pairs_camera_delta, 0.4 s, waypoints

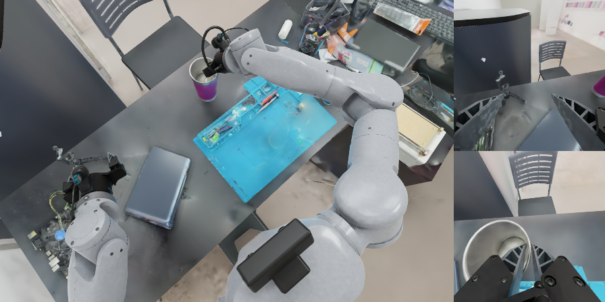R -42 -279 878, -40 -19 90, 78 -58 22, 7. L -338 34 697, -42 -53 74, 86 -48 15, 83. Camera 953, 0 -26 -97

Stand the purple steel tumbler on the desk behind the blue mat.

R: position x=-7 y=+0 z=+20 rotation rx=+0.2 ry=+0.0 rz=+0.2 grip=-7
